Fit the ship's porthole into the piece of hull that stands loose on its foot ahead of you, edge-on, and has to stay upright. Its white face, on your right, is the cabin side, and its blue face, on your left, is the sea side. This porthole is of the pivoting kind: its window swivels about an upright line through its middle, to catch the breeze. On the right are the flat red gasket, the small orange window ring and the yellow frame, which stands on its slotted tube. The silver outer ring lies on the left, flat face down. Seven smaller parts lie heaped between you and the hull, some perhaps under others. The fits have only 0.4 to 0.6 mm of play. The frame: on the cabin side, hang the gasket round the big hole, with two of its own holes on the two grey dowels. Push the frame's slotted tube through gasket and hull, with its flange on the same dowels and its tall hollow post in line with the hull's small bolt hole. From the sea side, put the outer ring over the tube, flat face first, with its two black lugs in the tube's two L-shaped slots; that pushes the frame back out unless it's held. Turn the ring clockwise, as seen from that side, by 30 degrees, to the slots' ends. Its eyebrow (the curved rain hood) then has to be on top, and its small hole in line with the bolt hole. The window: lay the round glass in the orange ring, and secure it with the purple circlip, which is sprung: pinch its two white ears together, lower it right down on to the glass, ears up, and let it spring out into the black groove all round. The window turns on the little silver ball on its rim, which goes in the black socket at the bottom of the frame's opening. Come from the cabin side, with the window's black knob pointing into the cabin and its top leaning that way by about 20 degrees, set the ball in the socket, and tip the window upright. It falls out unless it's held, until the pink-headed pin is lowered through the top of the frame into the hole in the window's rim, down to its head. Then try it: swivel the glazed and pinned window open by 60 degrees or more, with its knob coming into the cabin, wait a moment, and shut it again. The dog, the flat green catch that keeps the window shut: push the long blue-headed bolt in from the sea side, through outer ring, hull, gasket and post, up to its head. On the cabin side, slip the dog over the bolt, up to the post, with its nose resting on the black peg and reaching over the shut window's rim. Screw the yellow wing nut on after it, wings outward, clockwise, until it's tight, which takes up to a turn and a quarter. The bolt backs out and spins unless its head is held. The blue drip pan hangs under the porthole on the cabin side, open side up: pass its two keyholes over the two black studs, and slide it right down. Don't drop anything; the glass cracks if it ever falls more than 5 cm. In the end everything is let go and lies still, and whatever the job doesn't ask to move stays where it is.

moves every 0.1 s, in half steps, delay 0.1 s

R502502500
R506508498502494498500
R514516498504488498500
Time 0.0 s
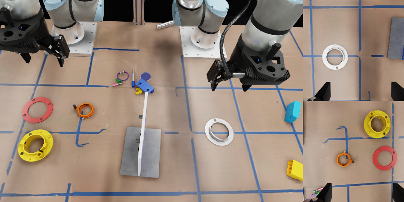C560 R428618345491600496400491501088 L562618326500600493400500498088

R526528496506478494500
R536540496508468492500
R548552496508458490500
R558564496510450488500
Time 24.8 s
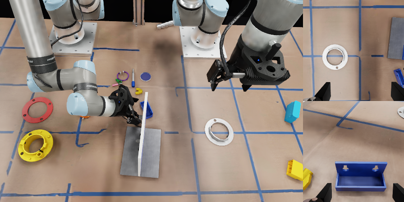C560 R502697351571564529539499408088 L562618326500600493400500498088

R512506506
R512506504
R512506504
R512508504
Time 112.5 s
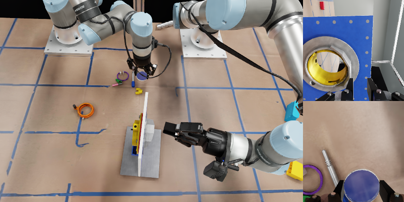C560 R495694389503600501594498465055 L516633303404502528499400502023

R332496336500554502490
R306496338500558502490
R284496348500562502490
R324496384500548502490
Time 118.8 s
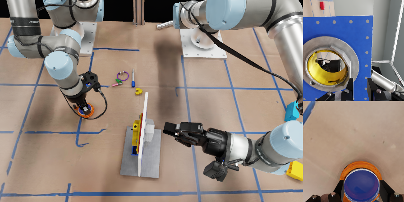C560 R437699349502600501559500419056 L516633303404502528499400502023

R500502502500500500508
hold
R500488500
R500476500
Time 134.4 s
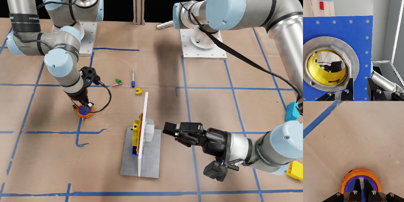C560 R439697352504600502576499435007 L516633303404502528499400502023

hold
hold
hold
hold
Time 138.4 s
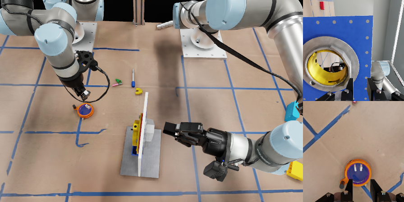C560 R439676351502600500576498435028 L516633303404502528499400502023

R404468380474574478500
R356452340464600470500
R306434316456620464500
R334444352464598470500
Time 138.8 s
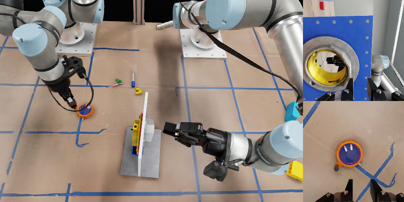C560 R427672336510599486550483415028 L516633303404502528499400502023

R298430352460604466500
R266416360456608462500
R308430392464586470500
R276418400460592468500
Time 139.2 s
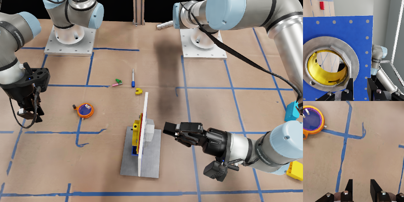C560 R402663318513593464506463407028 L516633303404502528499400502023

R264412416458590466500
R310430440466570474500
R304426452466568474500
R322432468470560478500
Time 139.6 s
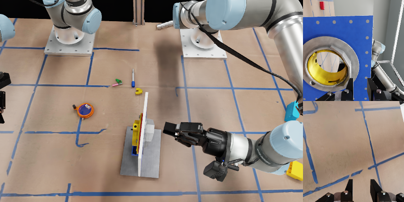C560 R378653309508584447471451418028 L516633303404502528499400502023

R352444478474548482500
R394460488482534486500
R436476494488522492500
R466488498494512494500
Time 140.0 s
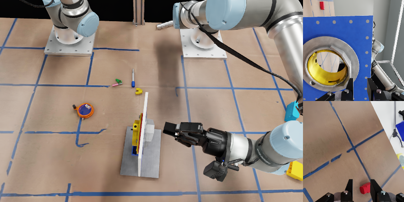C560 R361647306503578438453446430028 L516633303404502528499400502023

R482496498498506498500
R492500500
R496500500
hold
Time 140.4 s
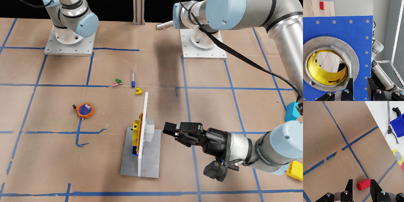C560 R359646306502577437451446432028 L516633303404502528499400502023

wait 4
L490476514486508500500
L464418552452526500500
L432342606406552504500
L410274664364578508500
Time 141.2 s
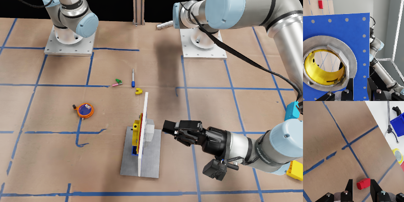C560 R359646306502578437450446432028 L514628306406505534499401512023

L424306646382570506500
L426290672370582510500
L452350630406560508500
L458348638402564508500
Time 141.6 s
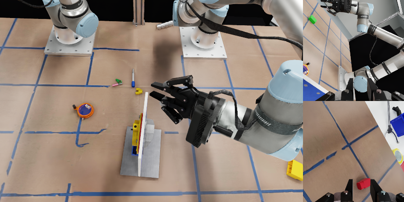C560 R359646306502578437451446432028 L504603325420526554514421559023

L468374618418556508500
L478406588438542506500
L486438558460528504500
L494466532478516502500
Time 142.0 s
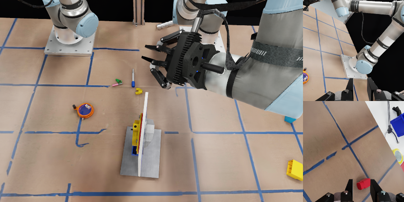C560 R359646306502578437451446432028 L501589338431541559530442576023

L498482516488508500500
L500490508494504500500
L500494504
L500496502
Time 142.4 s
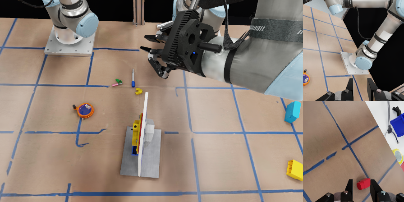C560 R359646306502578437451446432028 L500587340432544559533446578023

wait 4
L496508502500502500500
L488526510496512502500
L474552520490528502500
L460586536484548504500
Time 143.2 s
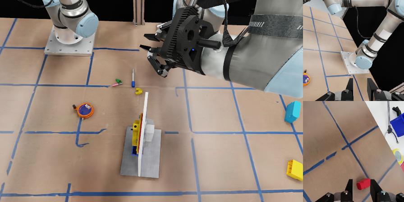C560 R359646306502577437451446432028 L500588341434545560535448578023

L446622548478570508500
L434654562472590512500
L424682574470610516500
L416706582468626522500
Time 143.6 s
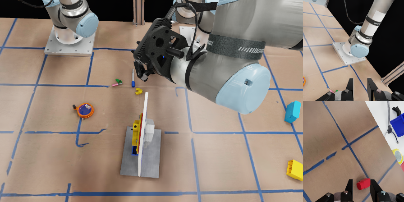C560 R359646306502577437451446432028 L493602347453550573559457568023

L412726588472640526500
L432680568480610522500
L430688570484618524500
L428698572490626526500
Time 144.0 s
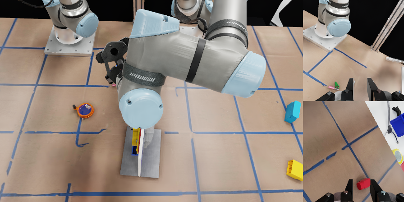C560 R359646306502577437451446432028 L483626357489556582590470532023

L420718578494642528500
L414734582500654530500
L432684564502622522500
L430682562508622520500
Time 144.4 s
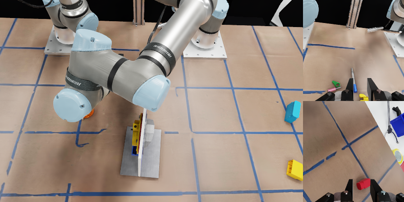C560 R359646306502577437451446432028 L474651366529560575596482478023

L428678560512622518500
L422682564516626516500
L418680564520626512500
L420668562520618508500
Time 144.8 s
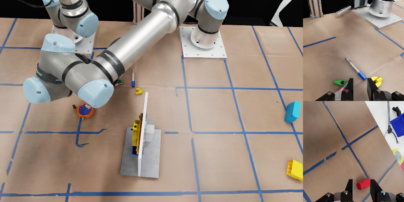C560 R359646306502577437451446432028 L465672373558560555574490433023

L428646556520604506500
L440620548518586502500
L456588536514564500500
L472558522510540500500
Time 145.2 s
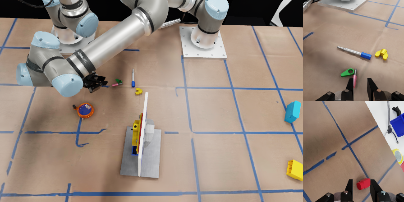C560 R359646306502577437451446432028 L457688380575558532540498408023

L484536514506524500500
L492520506502512500500
L496512504
L500508502
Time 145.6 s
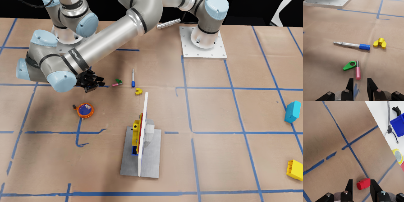C560 R359646306502577437451446432028 L455692381577558525531500405023

L500508502
L502506502
L502504502
hold
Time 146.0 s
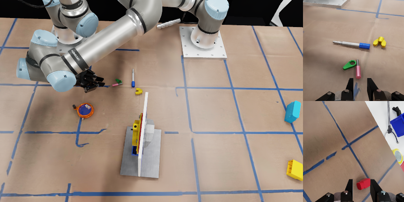C560 R359646306502577437451446432028 L455693381578558525531500405023

hold
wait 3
L508506502
L518512504500498502500
L518510504
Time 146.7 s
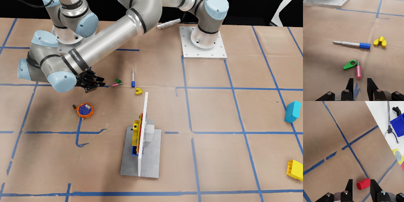C560 R359646306502577437451446432028 L456694382578557525530500405023

L524512504
L530514506500496502500
L534518508
L536520510
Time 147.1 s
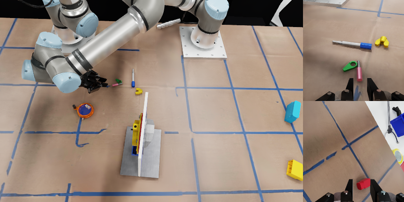C560 R359646306502577437451446432028 L459696383577558526532500405023

L530516508
L530516508
L530518508
L524514506
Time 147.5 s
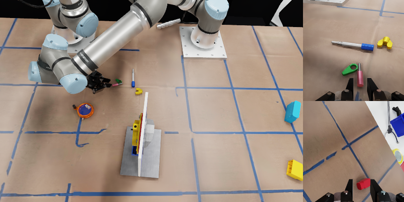C560 R359646306502577437451446432028 L463698384577558527532500405023

L522512504
L518508502
L516506502
L514506502
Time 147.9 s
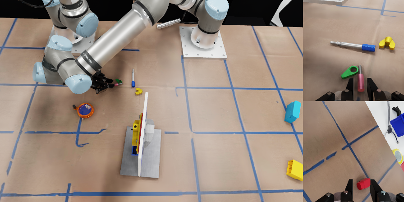C560 R359646306502577437451446432028 L465700385577558527532500405023

L510504500
L506502500
L504498498
L502496498
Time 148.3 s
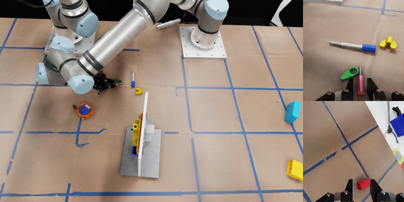C560 R359646306502577437451446432028 L466701385577558527532500405023

L502496498500498502478
L500496498500498502478
L500496498500498502478
hold
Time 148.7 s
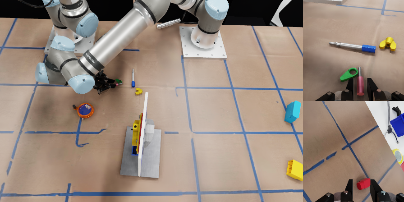C560 R359646306502577437451446432028 L467701385577558527533500406013

L500500500500500500488
L500500500500500500491
L500496500500500500491
L500492500500500500491
L500480500
L500468500
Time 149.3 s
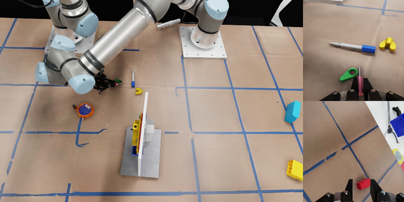C560 R359646306502577437451446432028 L467700385576559527533501406010

L500460500
L498454500
L498452500
L498452500
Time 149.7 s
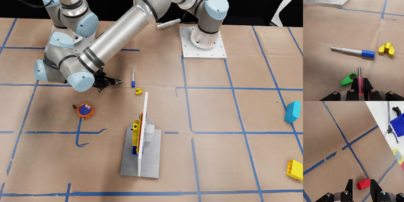C560 R359646306502577437451446432028 L467695385576559527533501406010

L498464500
L498476500
L498486500
L498492500
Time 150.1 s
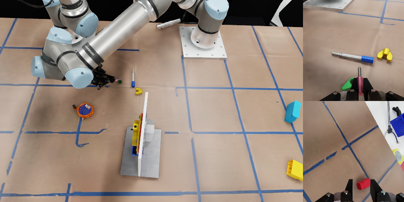C560 R359646306502577437451446432028 L467691385576559527533501406010

L498496500
hold
hold
hold
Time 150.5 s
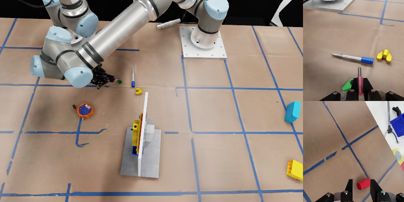C560 R359646306502577437451446432028 L466690385576559527533500406010

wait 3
L500494486494496504491
L498472448476482514491
L498432392450462530491
L502382326420436546491
L512326270396412560491
L514348306414426552491
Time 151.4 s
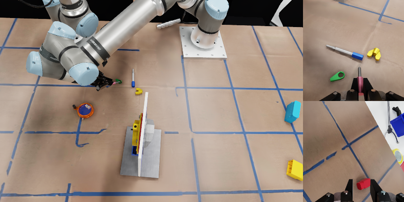C560 R359646306502577437451446432028 L465682371563574524550485415010

L532308282404412558491
L530354342432436542491
L548316322422424550491
L564290318420418554491
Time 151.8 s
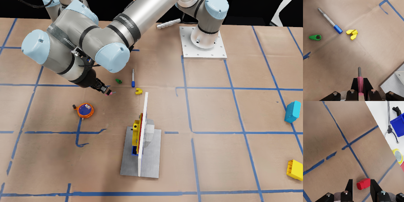C560 R359646306502577437451446432028 L468662347539592510578473444010

L556326356436434544491
L564322366438436544491
L556356398452450534491
L544396430466464524491
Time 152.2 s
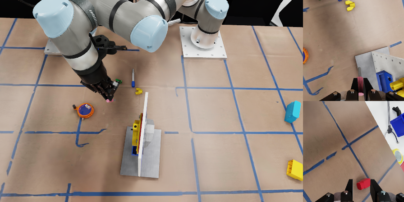C560 R359646306502577437451446432028 L475640329520598491595478476010

L530434456480478516491
L518464478490488508491
L510482490496494504491
L506492496
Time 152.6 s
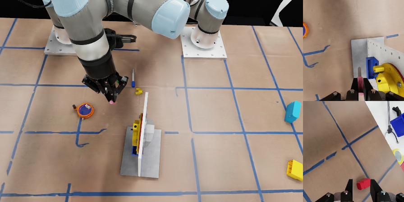C560 R359646306502577437451446432028 L478632324515598484598483487010

L504496498
hold
hold
hold
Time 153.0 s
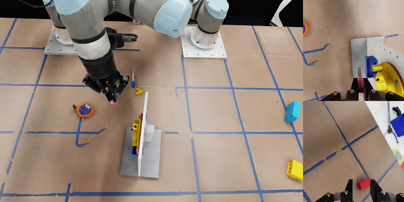C560 R359646306502577437451446432028 L479631324515598484598483488010

hold
L504500494496498500491
L514496478486488502491
L528488454470476504491
L546476432454460508491
L562464416442448512491
L576454412434440514491
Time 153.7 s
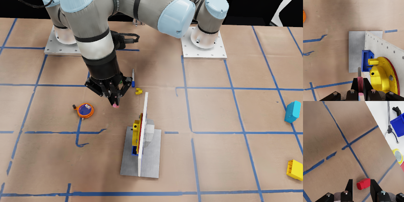C560 R359646306502577437451446432028 L482630318515595473599484501010

L582446416432438518491
L578446430436442518491
L564454448450454516491
L544468468466470512491
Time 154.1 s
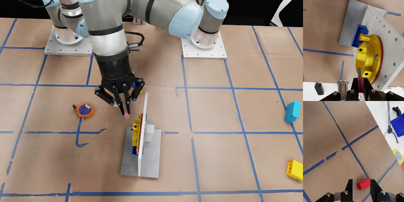C560 R359646306502577437451446432028 L492623308518586452596495528010

L528480482480482506491
L514490492490490504491
L508496496494496502491
hold
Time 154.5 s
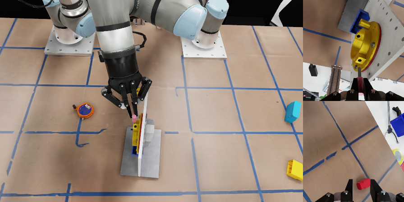C560 R359646306502577437451446432028 L495621306520582446594501535010

hold
hold
hold
hold
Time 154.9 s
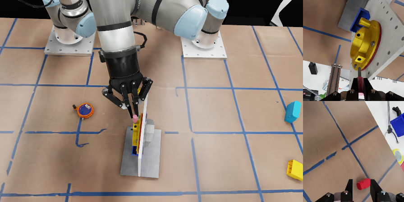C560 R359646306502577437451446432028 L495621306520582446593501536010

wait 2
R514512506500502496500
R556542522502504484500
R618586550506510468500
R688628588512516452500
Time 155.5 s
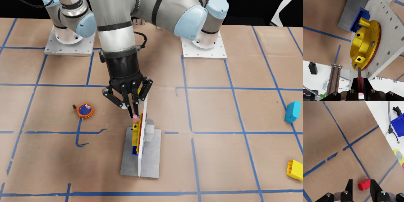C560 R363649307504578437448448432028 L495621306520582446593501536010

R666612580512514458500
R708632616516520448500
R656598592514514462500
R694614628518520452500
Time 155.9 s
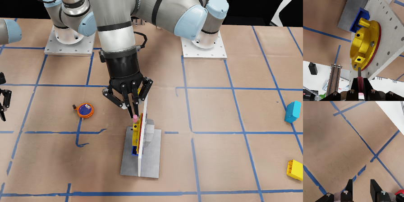C560 R385664318515579441434463434028 L495621306520582446593501536010

R718622660524522446500
R680598636520518456500
R688596656524520454500
R670582654524518458500
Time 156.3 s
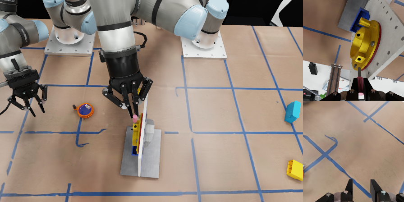C560 R408677334527580446424483438028 L495621306520582446593501536010

R642566634522516466500
R600546600516512476500
R562528562510508484500
R532514534506504492500
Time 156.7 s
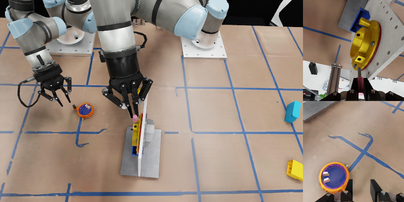C560 R423684349534580450419498442028 L495621306520582446593501536010

R516508516
R508504508
R504502504
hold
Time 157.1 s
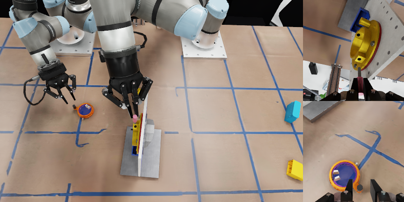C560 R425685351535580451418500442028 L495621306520582446593501536010

hold
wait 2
R500510498500500500496
R500522498
R500534496
